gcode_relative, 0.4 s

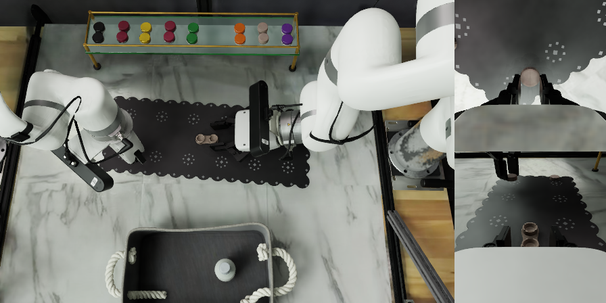R 40 -43 25, 1 94 -34, 100 -1 0, 47. L -9 159 39, -1 0 -100, -68 -73 0, 26. Camera -340 -81 978, 34 1 -94, 1 -100 -1

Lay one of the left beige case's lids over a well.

T1 G91 G1 X0.0 Y0.0 Z0.0 A0.0 B0.0 C0.0 S46.3
T2 G91 G1 X28.2 Y-105.5 Z1.8 A0.2 B0.0 C0.6 S20.9
